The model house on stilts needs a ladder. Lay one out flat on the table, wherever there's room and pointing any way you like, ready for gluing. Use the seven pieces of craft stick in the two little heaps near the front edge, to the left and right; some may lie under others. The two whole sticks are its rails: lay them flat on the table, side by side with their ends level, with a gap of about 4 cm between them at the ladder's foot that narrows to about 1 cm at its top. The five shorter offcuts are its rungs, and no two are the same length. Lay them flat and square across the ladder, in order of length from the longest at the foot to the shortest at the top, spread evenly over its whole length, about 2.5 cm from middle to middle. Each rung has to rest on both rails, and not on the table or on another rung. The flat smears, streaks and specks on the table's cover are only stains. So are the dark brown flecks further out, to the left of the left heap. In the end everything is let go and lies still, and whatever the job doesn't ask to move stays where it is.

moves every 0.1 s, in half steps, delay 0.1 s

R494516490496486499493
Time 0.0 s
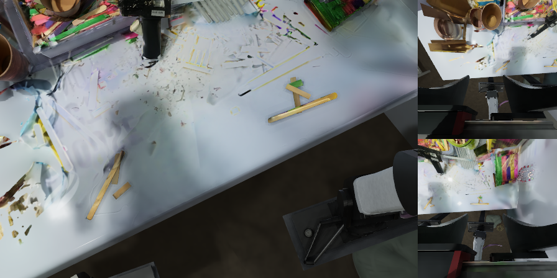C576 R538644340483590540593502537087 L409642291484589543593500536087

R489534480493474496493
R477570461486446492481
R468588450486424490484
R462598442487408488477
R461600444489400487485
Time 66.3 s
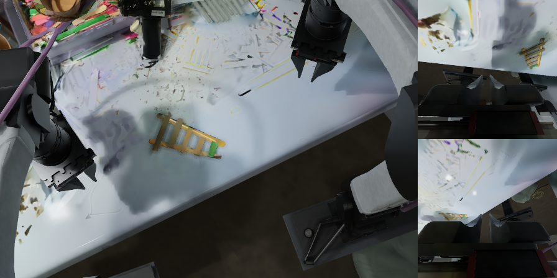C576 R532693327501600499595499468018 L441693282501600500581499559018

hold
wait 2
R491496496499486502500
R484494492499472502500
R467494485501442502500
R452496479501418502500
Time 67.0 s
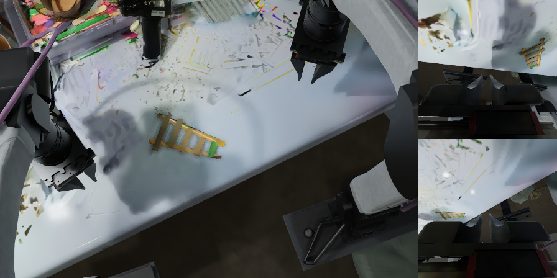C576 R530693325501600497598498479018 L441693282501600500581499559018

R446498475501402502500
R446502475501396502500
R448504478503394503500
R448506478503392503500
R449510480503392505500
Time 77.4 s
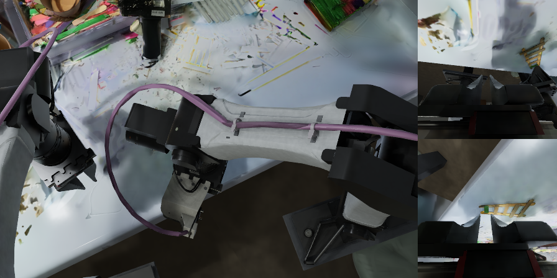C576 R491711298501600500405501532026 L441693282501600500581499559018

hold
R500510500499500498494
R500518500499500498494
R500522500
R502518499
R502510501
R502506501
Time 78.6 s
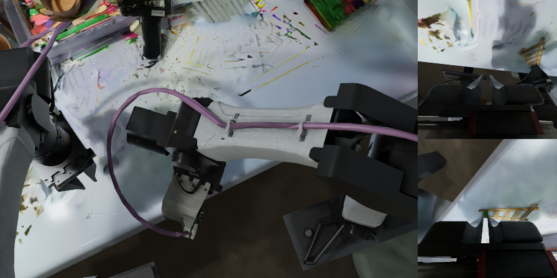C576 R491715298502600500405502532010 L441693282501600500581499559018

R502502501500500500490
R502502501500500500490
R501494502
R499488502
R498486506
R493486511
R492490508
R492494506
R492496506
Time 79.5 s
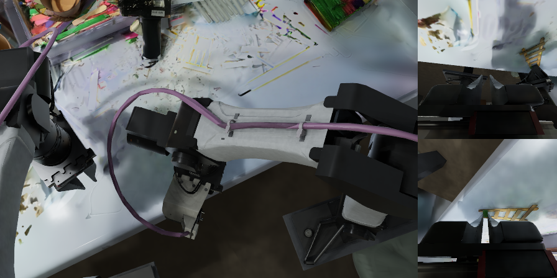C576 R491715298502600500405502531010 L441693282501600500581499559018

R494498507
R495498505
R495498505
R497498505
R497498505
R495498505
R495498505
R497498505
R495498505
R495492505
R495488505
R494488507
R492486506
R492490506
R492494506
R492496506
R495498505
R495498505
R495498505
R495498505
R495498505
R495498505
R495498505
R495498505
R495498505
R495498505500502500514
R495498505500502500509
R495496505500502500507
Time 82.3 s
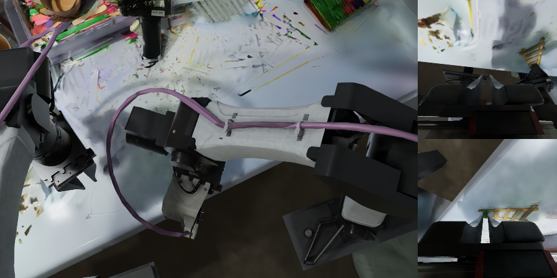C576 R490715298503600500405502530020 L441693282501600500581499559018

R499496504
R499496504
R498496501
R498482499
R498466499
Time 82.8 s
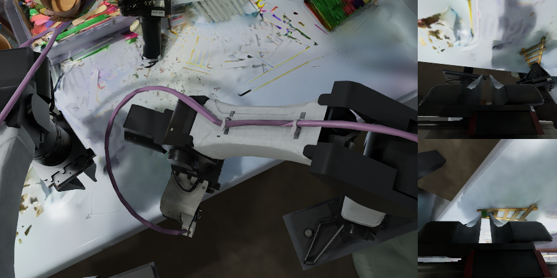C576 R490715298503600500405502531020 L441693282501600500581499559018

R514450510501518502500
R525440521503536505500
R550430538504562507500
R566426548506578510500
R583434555506586508505
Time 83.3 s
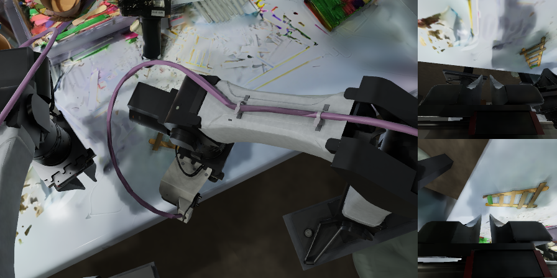C576 R499705304505600498416505554020 L441693282501600500581499559018

R587440556506588508505
R588448557507590506500
R591452555507590506500
R593458556507588506500
R595462556507588504500
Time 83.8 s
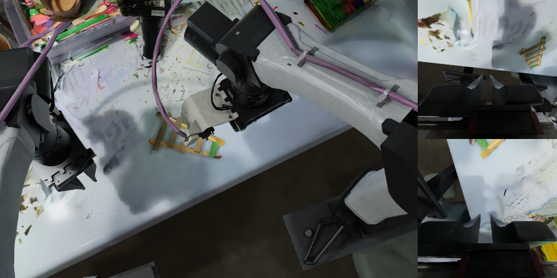C576 R519697318504600497462504593024 L441693282501600500581499559018

R573468544505570503500
R552476530505552503500
R524486512503530503500
R508492500501516502500
R499492496502506501500
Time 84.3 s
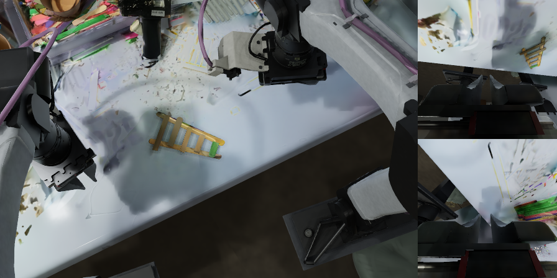C576 R531694325502600499494501600024 L441693282501600500581499559018

R499492496
R499492498
R499492498
R499494498
R499494498
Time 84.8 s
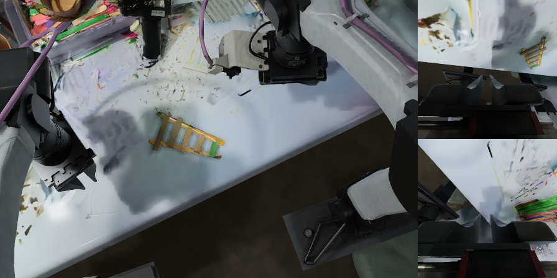C576 R531694325502600499496501600024 L441693282501600500581499559018

R499496498
R498496499
R500496500
hold
hold
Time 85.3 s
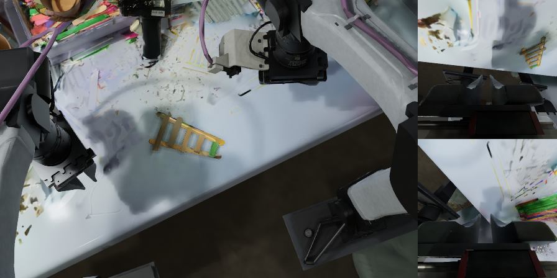C576 R531693325502600499497501600024 L441693282501600500581499559018

hold
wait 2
R479498492500504500509
R461494483498510499509
R421502469498520501523
R393514457498530501518
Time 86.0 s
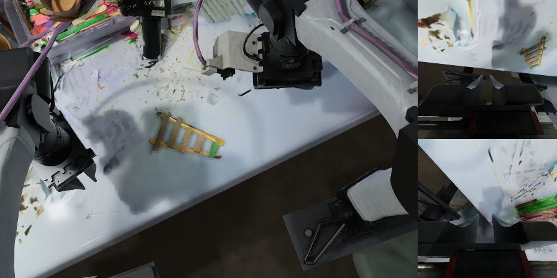C576 R525691323501600501499499600041 L441693282501600500581499559018

R378532447494540498527
R374542446494546498518
R371546447496550501526
R372548445496550501516
R372552443496550501509
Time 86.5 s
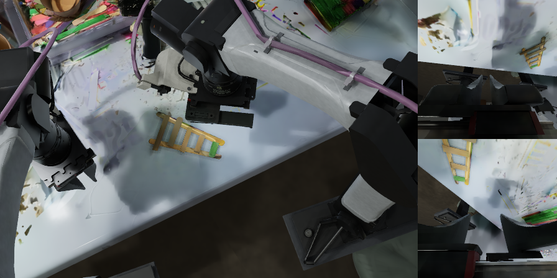C576 R500697313502600500517500599084 L441693282501600500581499559018

R372556443494550500500
R392554449494546500500
R408552457494540500500
R445548473496528501500
R469550484496518499500
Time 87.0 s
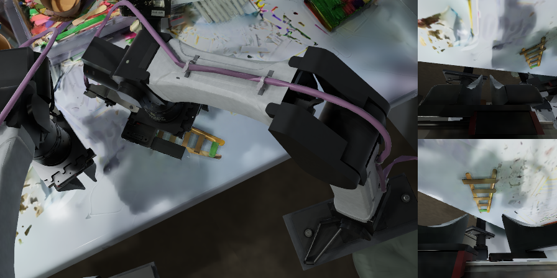C576 R480706305501600499539500592084 L441693282501600500581499559018

R488544491496510499500
R496544491495506497500
R504538486493502494500
R510536486494502492500
R510534486494500492500
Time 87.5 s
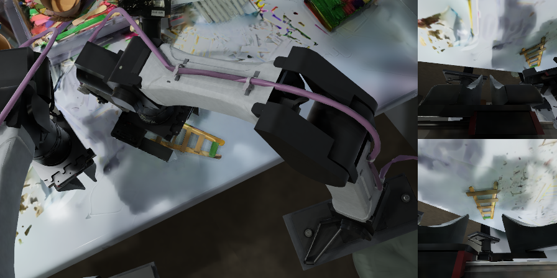C576 R477708305499600500543500590084 L441693282501600500581499559018

R508532486494500492500
R507530487494500492500
R507530487494500492500
R507526489495500495500
R502514492
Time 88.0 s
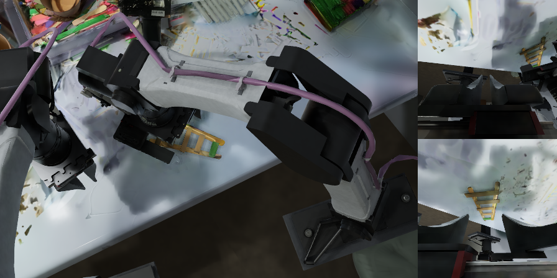C576 R478711304502600498543501590084 L441693282501600500581499559018

R499504496
hold
hold
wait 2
R500504494
R499508487
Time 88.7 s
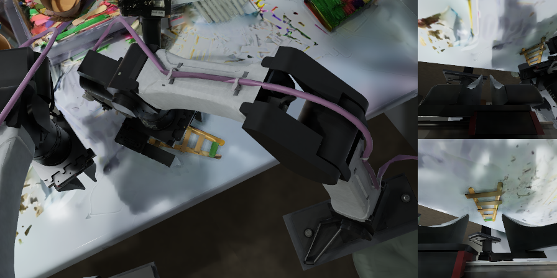C576 R478712303502600498543501590084 L441693282501600500581499559018

R501512488
R504514493
R502514499
R504516499
R504512499
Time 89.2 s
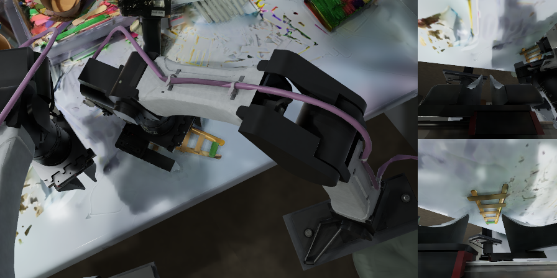C576 R478715302501600498543501590084 L441693282501600500581499559018

R504506499
R504504499
R504504499
R504504499
R504504499
R504504499
R504504499
R504504499500500500493
R504504499499500498493
R504504499498500499491
R503502497498500499495
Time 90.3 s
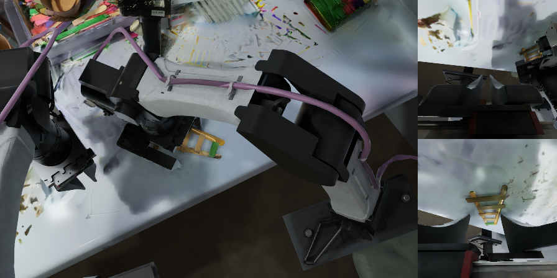C576 R478715302502600499543500590076 L441693282501600500581499559018

R503502497
R502502494
R502502494
R502502494
R502502494
R502502494
R502502494
R502502494
R502502494
R502502494
R502502494
R502502494
R502502494
R502502494
R502502494
R502502494
R502502494
R502502494496500499491
R502502494496500499491
R502502494496500501495
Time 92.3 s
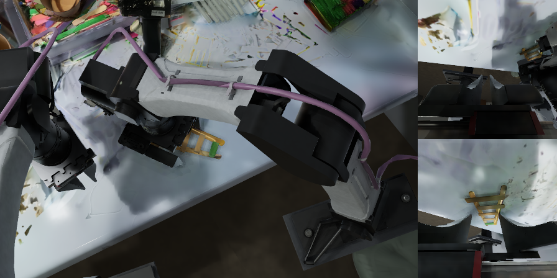C576 R478715302502600500543499590065 L441693282501600500581499559018

R502502494
R502502494
R502502494
R502502494496500501495
R502502494496500501495
R502502494
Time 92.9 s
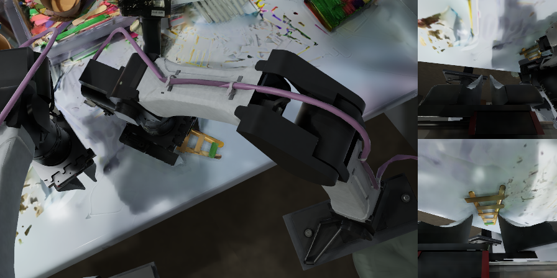C576 R478715302502600500543499590063 L441693282501600500581499559018

R502502494
R502502494
R502502494
R502502494
R502502494
R502502494
R502502494
R502502494
R502502494
R502502494
R502502494
R502502494496500501521
R502502494496500501521
R504504499499500498513
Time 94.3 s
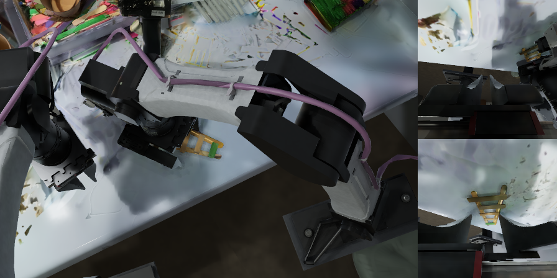C576 R477715300500600497543503590081 L441693282501600500581499559018

R507504506
R509504506
R506504508
R508490508
R508474508
R525456517503502497500
R534438530506506502500
R557422550509508506500
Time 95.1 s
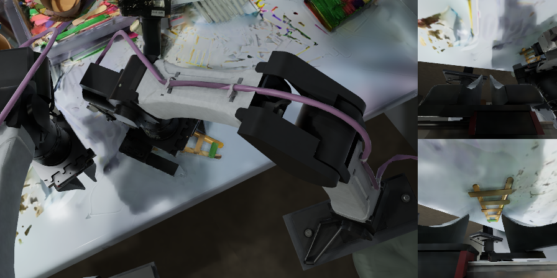C576 R482714300506600494544503590082 L441693282501600500581499559018

R583410563510510509500
R604416567510508509500
R611428565511506505500
R617438564510504503505
R619444565510502503505
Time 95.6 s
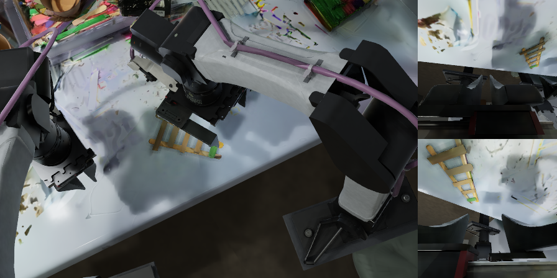C576 R499702309502600495554503584083 L441693282501600500581499559018

R621450565510502501500
R624452562510500501500
R603462550510496501500
R580470540511494499500
R548476523509490498500
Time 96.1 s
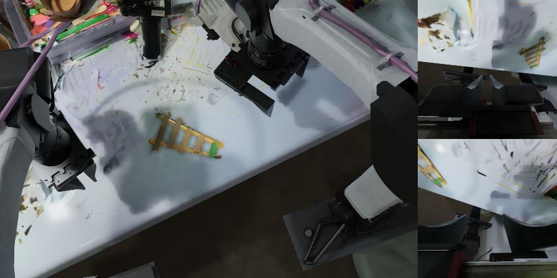C576 R522696321500600496561504579086 L441693282501600500581499559018

R530478512507490496500
R521478508507492496500
R519478507509496496500
R518480509509496496500
R517480507509498496500
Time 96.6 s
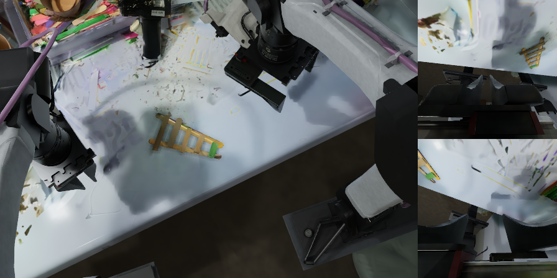C576 R524695322500600495559504581086 L441693282501600500581499559018

R514482508507498498500
R509488506
R505494505
R499494504
R499496504
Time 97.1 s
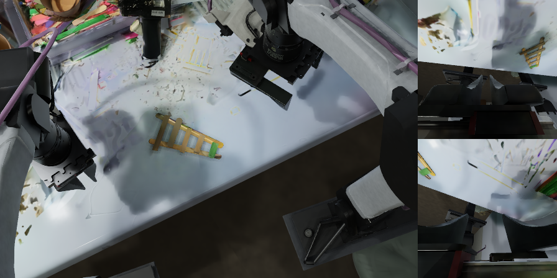C576 R526694322502600498558501582086 L441693282501600500581499559018

R497496503
R497496503
R497496503
R497496503
R497498503
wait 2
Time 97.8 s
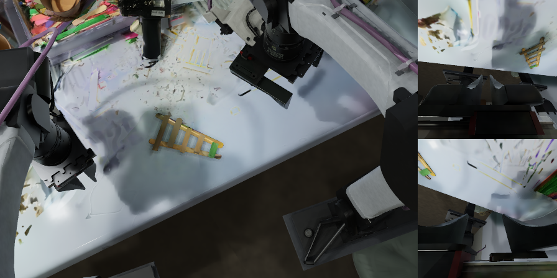C576 R526693322502600499558500582086 L441693282501600500581499559018

hold
hold
hold
hold
hold
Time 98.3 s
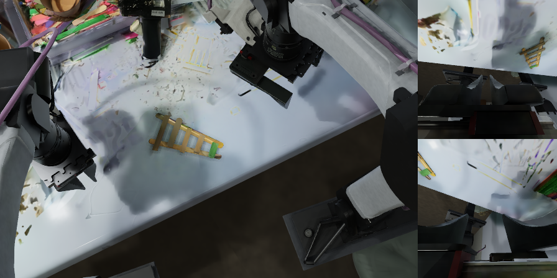C576 R526693323502600499558500582086 L441693282501600500581499559018

hold
hold
hold
hold
hold
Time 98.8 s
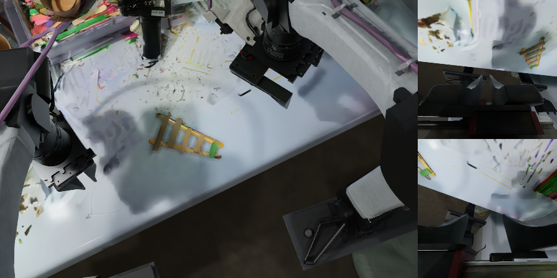C576 R526693323502600499558500582086 L441693282501600500581499559018

done
